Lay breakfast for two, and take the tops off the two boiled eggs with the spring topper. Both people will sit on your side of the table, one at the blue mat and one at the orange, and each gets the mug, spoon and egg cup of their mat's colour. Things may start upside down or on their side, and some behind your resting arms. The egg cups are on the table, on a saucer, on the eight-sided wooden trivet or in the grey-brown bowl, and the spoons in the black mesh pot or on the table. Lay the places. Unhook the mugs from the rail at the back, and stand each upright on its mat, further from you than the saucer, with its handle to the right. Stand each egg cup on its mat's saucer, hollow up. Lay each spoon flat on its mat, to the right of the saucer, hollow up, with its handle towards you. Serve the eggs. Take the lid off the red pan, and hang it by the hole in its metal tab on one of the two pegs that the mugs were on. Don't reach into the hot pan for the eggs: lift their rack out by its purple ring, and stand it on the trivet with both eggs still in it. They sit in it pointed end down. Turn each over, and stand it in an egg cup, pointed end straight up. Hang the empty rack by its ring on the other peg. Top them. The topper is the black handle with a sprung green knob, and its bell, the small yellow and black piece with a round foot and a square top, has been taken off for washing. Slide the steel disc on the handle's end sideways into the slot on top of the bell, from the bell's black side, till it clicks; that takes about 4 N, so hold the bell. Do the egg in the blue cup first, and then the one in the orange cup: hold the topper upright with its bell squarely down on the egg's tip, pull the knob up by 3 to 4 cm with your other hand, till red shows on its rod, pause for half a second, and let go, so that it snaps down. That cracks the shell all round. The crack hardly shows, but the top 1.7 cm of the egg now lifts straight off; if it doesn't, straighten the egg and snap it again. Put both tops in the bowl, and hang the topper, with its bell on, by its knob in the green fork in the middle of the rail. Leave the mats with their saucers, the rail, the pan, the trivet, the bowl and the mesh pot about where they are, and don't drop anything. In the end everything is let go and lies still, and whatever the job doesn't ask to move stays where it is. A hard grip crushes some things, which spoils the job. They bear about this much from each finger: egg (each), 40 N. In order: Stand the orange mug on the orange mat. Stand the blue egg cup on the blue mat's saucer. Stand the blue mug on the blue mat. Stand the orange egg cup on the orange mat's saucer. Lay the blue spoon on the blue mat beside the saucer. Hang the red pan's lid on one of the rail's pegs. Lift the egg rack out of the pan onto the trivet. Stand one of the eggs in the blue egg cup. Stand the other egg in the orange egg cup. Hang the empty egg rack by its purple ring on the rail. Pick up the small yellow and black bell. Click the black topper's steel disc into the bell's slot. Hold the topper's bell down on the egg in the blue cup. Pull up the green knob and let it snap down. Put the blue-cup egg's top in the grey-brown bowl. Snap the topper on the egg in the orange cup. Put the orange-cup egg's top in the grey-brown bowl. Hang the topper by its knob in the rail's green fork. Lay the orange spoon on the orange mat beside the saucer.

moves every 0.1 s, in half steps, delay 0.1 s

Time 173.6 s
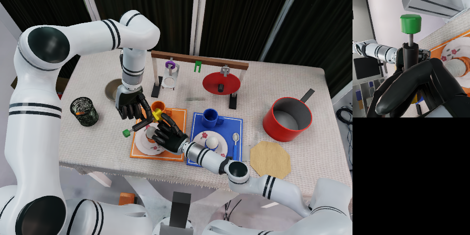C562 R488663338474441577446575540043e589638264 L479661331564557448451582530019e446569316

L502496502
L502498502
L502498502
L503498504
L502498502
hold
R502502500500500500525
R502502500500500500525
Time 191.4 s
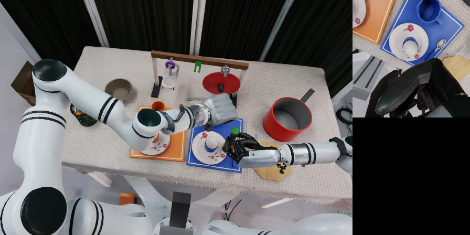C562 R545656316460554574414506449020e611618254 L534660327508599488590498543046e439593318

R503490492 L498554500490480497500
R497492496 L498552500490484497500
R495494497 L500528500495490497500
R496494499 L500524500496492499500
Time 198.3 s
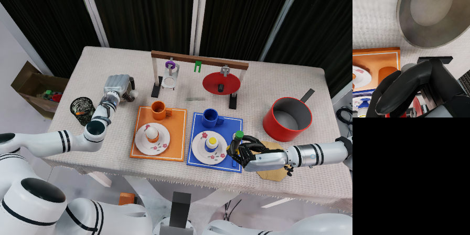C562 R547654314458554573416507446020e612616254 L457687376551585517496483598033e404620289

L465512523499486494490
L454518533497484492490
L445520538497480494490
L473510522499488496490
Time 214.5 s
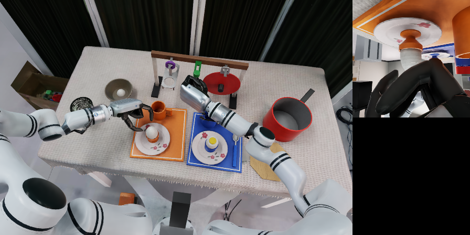C562 R519662374517551585402499520020e586640266 L475683338569551449560500580046e401598298

L522516485
L511508492500498500460
L504502497498500500460
L498500502498500500470
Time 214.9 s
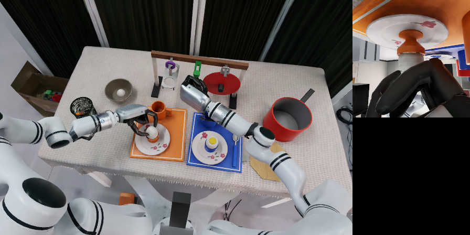C562 R519662374517551585402499520020e586640266 L479686335570550449559500581034e401601297

L498502502502500502470
L498500500502500500470
L495486505
L491470507
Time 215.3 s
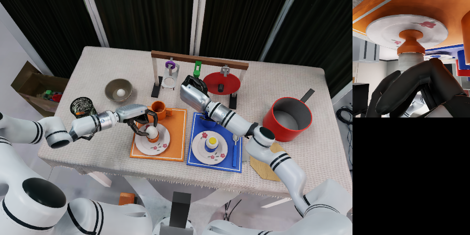C562 R519662374517551585402499520020e586640266 L478686335570550449559500581034e401601297

L483462521
L474464530
L481480521
L493494507
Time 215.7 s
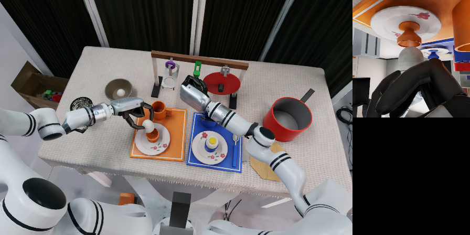C562 R519662374517551585402499520020e586640266 L475679339570550449559500581034e400595298

hold
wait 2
L512502486
L521504477
L517502479
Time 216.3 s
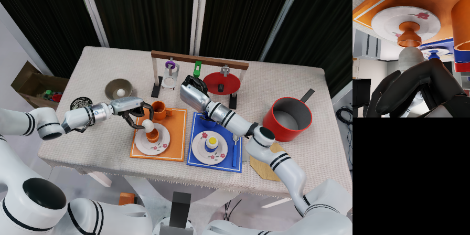C562 R519662374517551585402499520020e586640266 L476680338569551449559500580034e400595298

L511510490498500500490
L509518493
L507518493
L503514495
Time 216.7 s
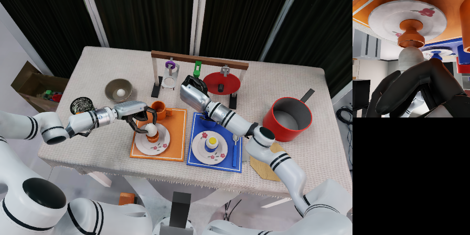C562 R519662374517551585402499520020e586640266 L478682335569551448560500580034e400597297

L500514500
L500514500
L500516500
L500516500
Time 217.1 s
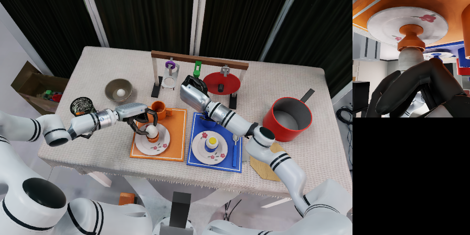C562 R519662374517551585402499520020e586640266 L479684335569551449560500580034e401599297

L500510498500500500523
L500502498500500500523
L500500500500500500519
L500500500500500500506
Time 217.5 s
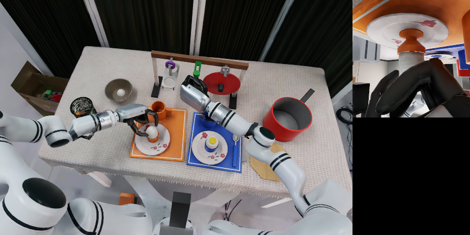C562 R519662374517551585402499520020e586640266 L479686335569551449560500580045e401600297

hold
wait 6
R477496481500492500490 L487486510505504503500
R456492460500482500490 L476470517509506505500
R445492449500476502490 L471462524513508506500
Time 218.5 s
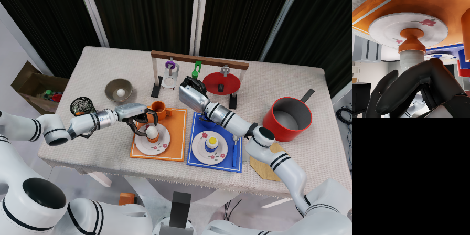C562 R516661371514551585401499517020e586639266 L477684336568552448561500579046e401598298

R467496468500484500490 L482476515507506505500
R467494466500484500490 L491478507509508507491
R456492456502480500490 L495476505515512510491
R442490447502476500490 L497470506517514510500
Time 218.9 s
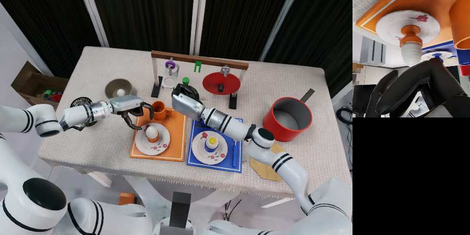C562 R508660363503551586400499504020e588638267 L474679339562559449565497576045e401592298

R463494467500484500490 L499480504511508505500
R463494467500484500490 L500480502511508507500
R456494458500480500490 L500476500514512510500
R442490447500476502490 L503470504517514510500
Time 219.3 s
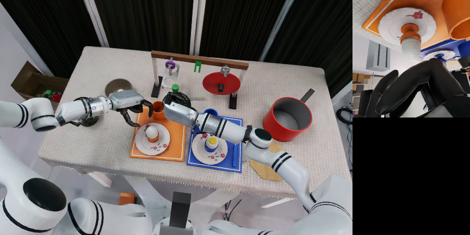C562 R499659355491551586400499491020e589636268 L473674339555567451571494570043e400587298

R465494466500484500490 L500482502511508507500
R463496465500484500490 L500482500511508507500
R456496458500480500490 L500478502515512510500
R442494445500476500490 L505470503517514510500
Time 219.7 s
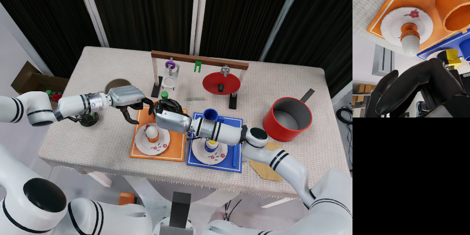C562 R491658348480551584402498478020e589635270 L473670340547575454576491564043e401581298

R465496468500486500490 L502482502509508505500
R467504468500486502490 L500480502511510507500
R456510460500482502490 L500472502520514511500
R456508458500482500490 L502472502517512510500
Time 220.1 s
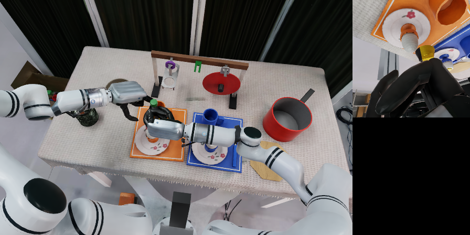C562 R483658340470550581406498467020e587635273 L474665340539582458582490556043e401576297

R479502479500490500490 L502470502518514512500
R497502496 L500464502522518515500
L505456503526522515500
L501458504526520517500
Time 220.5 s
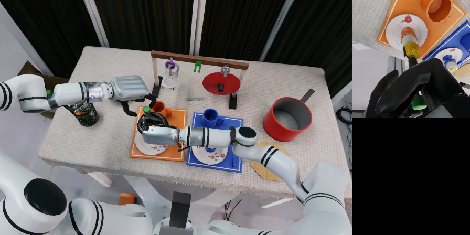C562 R479659336465551579408498461020e585635275 L474658340527591467589490545043e402568295

L502458502526520517500
L502458502526520515500
L502462502524520515500
L501466504520516513500
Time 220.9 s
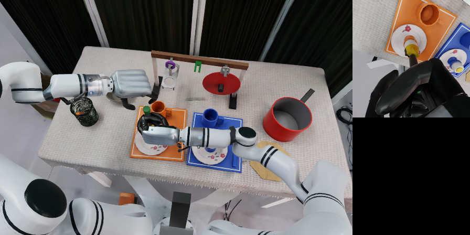C562 R479659336465551579408498461020e585635275 L474650341513598482595493530043e404560292

L500472502517514510500
L500486502511508505500
L502488500507506505500
L502486500509506505500
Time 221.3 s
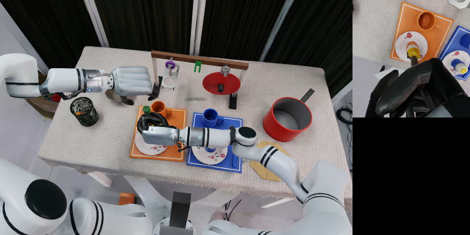C562 R479659336465550579408498461020e585635275 L474646341506599491598496522043e405555290

L502484500509508505500
L500486500509506505500
L500484502509506507500
L502488500507506505500
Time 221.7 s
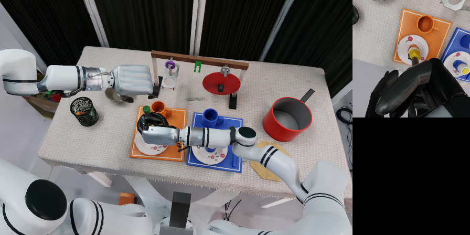C562 R479659336465550579408498461020e585635275 L475643341502600497599499517043e406553288

L502494502505504503500
L500498500
hold
hold
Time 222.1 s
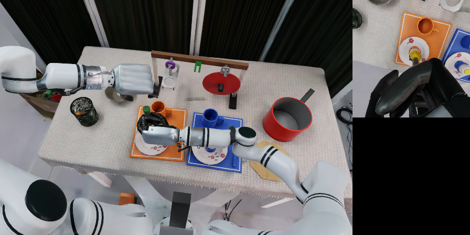C562 R479659336465550579408498461020e585635275 L475641341499600500599501515043e407552288

hold
R500510500 L511514480
R500520502 L523528463
R500520500 L523536463
R500516500 L515536476
R500514498 L507536489
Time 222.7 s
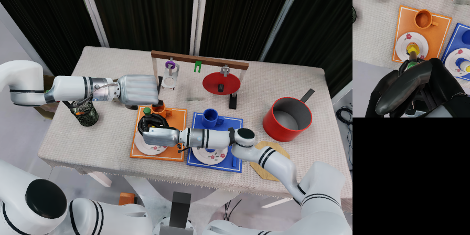C562 R479662336465550579408498461020e583636274 L478647336499600501599501514043e405554288

R500514500 L505534493
R500508498 L502530498
L500526500
L500514502500500498460
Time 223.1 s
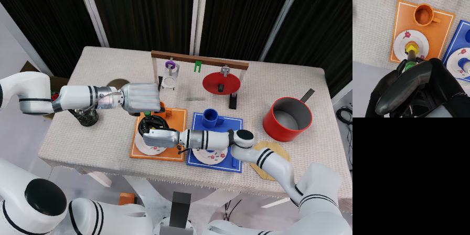C562 R479664336465550579408498461020e582637274 L479653334499600500599501514043e402560290

L500504502500500498460
L500500500500500500484
L500500500500500500484
L498500500500500500484
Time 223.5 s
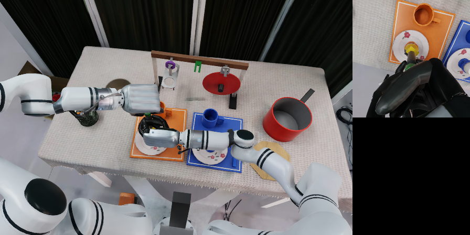C562 R479664336465550579408498461021e582637274 L479654335500600500599500514021e402561291

R500504500 L498488500
R500506500 L500476500
R500506500 L500472502
R500504500 L500476502
R500506502 L500480500
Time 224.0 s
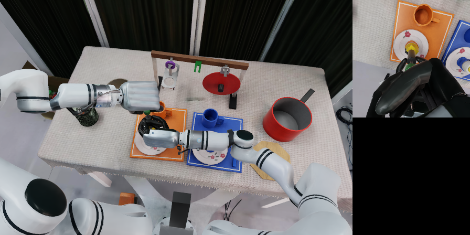C562 R479665336465550579408498461021e582637274 L479650334500600500599500514021e403558290

R500506502 L500488500
R502506502 L500488502
R502508502e505494505 L502484502
R502510502 L502482502
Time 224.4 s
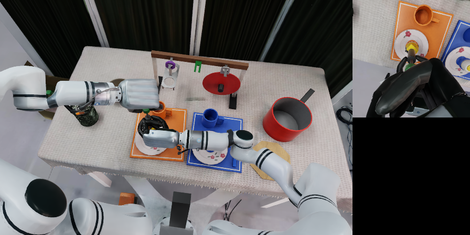C562 R478664336464550579408497460021e582637274 L478648334499600500599501514021e404555288

R502512502 L502482500
R502510502 L502486500
R504510501 L502492502
R504508501 L502496502
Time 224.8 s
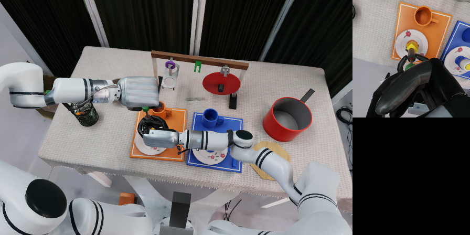C562 R478665336464550579408497460020e582637274 L478646334499600500599501515021e405553287

R504510501 L502496502
R502510502 L502496502
R504510501 L502496502
R504508501 L502496500
R502508500 L502496500
R502510500
R504510499
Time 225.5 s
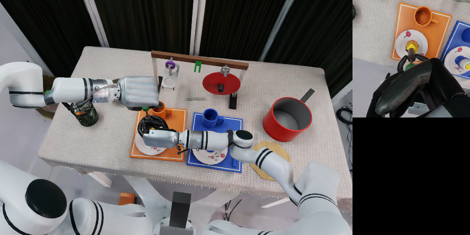C562 R478665336464550579408497460020e582637274 L478645335499600500599500514021e405553287

R504510499
R502510500
R502510500
R502508500 L502500500500500500528
R502508500 L502500500500500500528
R502510500 L502500500500500500519
R502508500 L494506499500498502506
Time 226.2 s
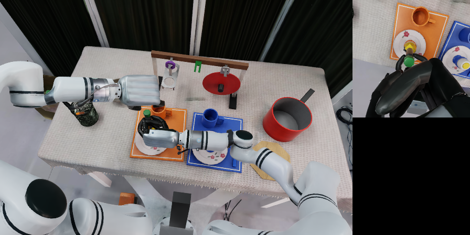C562 R478665336464550579408497461020e582637274 L480644335501600501599499514037e405553287

R502508500 L494506499
R502508500 L496504501
R502508500
R502492500 L498486500
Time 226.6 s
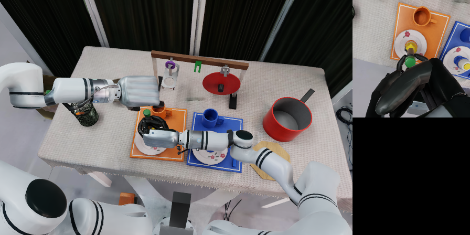C562 R478665336464550579408497460020e582637274 L479645335500600501599500515038e405553287

R502476500 L500472500
R502462500 L500462500
R500456500 L500464500
R526464513500510502490 L498494502491494495511
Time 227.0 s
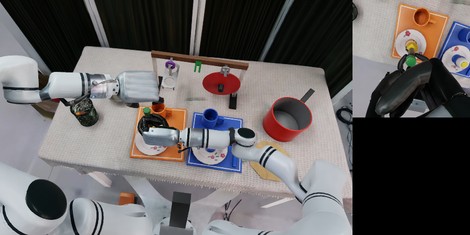C562 R479661336465551579408498461020e585635275 L479639335500600500599500515038e406550285

R552472523500520502490 L497524505481488491511
R550484524500518502490 L494530503483488492507
R547490522500516502490 L496526503487488492500
R556488527502520502490 L496528503483486490500
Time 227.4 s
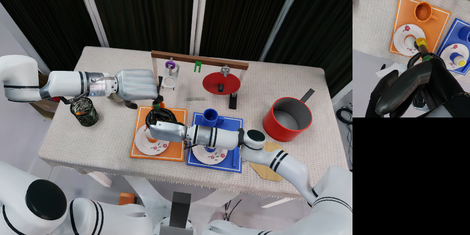C562 R487657340474551582404498471020e591633271 L478642335506599490597497522046e406551287

R561488532502522500490 L496530503483486490500
R559486534499524496490 L496532503482486488500
R558486539497526494490e521492479 L496534503480484487500
R547490534497522494490e516494486 L496530503483486490500
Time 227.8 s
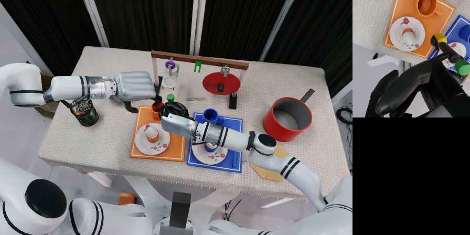C562 R499656346489552585401500487020e596633266 L477648336515597479594493533046e404557290

R540490543497522490490 L498530502481486491500
R538490553492524487490 L497536505478484487500
R526490541495516491490 L494530503485488490500
R522502539500512498490 L498526500485490492500
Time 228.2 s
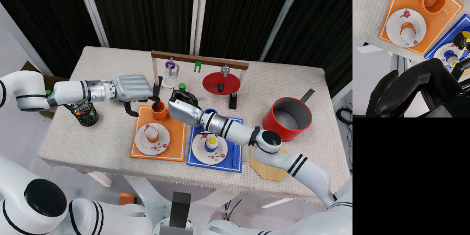C562 R508655356507556582400507503020e598629267 L477655337524592468590491543046e403564294

R527512549503514504490 L500526502483488490500
R532512556505518507490 L497530505483486490500
R529514553510514511490 L496530503483486490500
R529520553512512513490 L496532503483486490500
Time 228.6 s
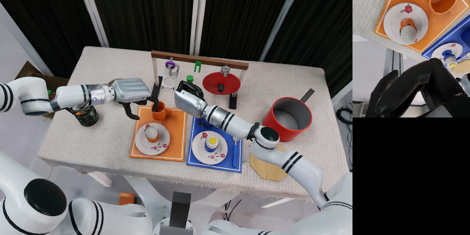C562 R514659366515554583401506514020e594633267 L476660337533585460585491552046e402569296

R529520551510512515490 L496530503483486490500
R512504527506506511490 L496536503478484489500
R497492506503500506490 L497542505476482485500
R492488499 L494548503474480485500
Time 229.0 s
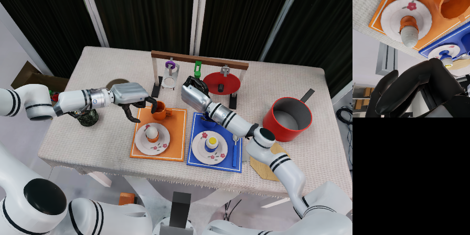C562 R520663374518551584402499521020e585641265 L475666338544576452578493562046e402576298

R496490501 L494546503474480485500
R496492503 L498528502485488492500
R498492502 L498524500487490494500
R498494500 L498526502485488490500
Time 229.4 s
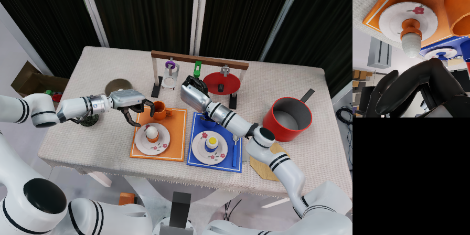C562 R519662374517551584402499521020e585641265 L474674339556564447570497571046e402585300

R498496500 L494530503485488492500
L498516500491492495500
L500512500493494495500
L500514500491492495500
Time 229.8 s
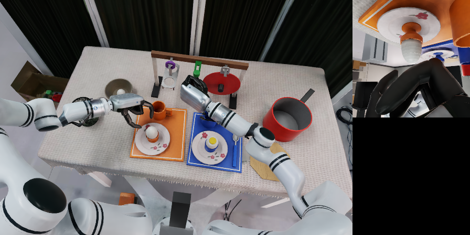C562 R519662374517551585402498520020e585641266 L474678339562557446565500576046e403590301

L498518500491492495500
L498516502491492495500
L498516502491494495500
L498514500491494495500
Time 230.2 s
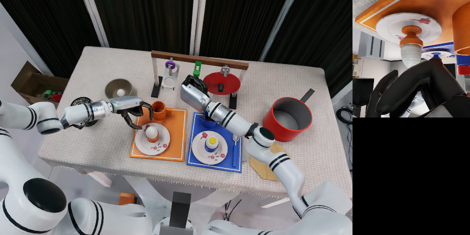C562 R519662374517551585402498520020e585641266 L474681340567551446561503579046e403593301

L498510500
L500504498
hold
hold
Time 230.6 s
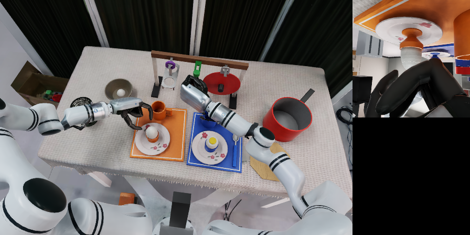C562 R519662374517551585402498520020e585641266 L473682340569548446560505580046e404595301

hold
L515512488
L529522478
L531520476
L524514483
L513508492500498498460
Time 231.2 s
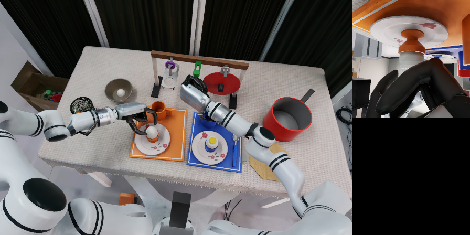C562 R519662374517551585402498520020e585641266 L478686336568549446560504580046e404598301

L506502497500498498460
L500500500500498500470
L500500500500500500471
L498500502500500500471
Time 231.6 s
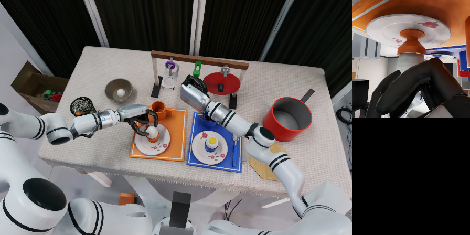C562 R519662374517551585402498520020e585641266 L479686335569548446559504580034e403599300

L495486505
L493470507
L481462521
L472464530
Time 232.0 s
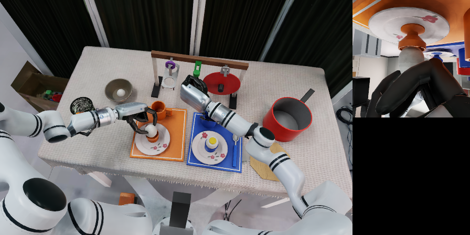C562 R519662374517551585402498520020e585641266 L478683336570547446559504580034e403596300

L481482521
L493494507
hold
hold
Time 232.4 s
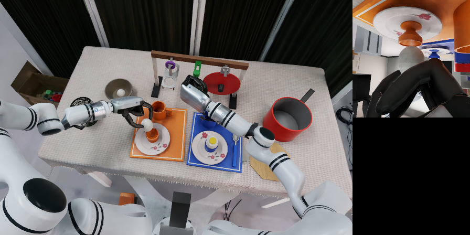C562 R519662374517551585402498520020e585641266 L475679339569548446559504580034e403593301

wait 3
L513502488
L521504479
L520504481
L511510490
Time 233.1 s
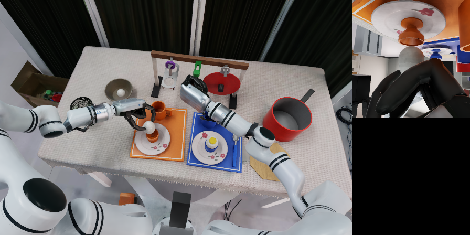C562 R519662374517551585402498520020e585641266 L477680337569548446560504580034e403593300

L509516491
L509518491
L504516497
L502514500
